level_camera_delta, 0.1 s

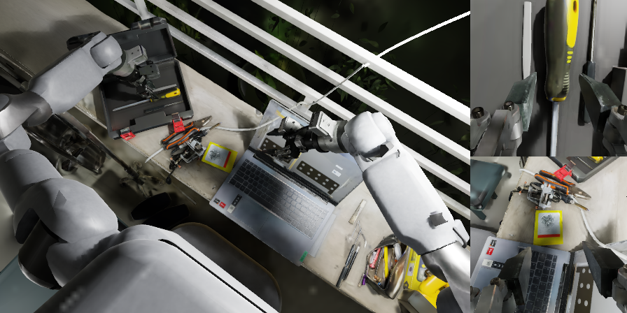R 91 871 289, -64 75 19, 28 0 96, 52. L -288 1065 544, 26 96 8, 30 0 -95, 41. Camera 1122, 0 96 27, 100 0 0

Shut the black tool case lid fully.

R500500500500500500501 L500441502503501499540
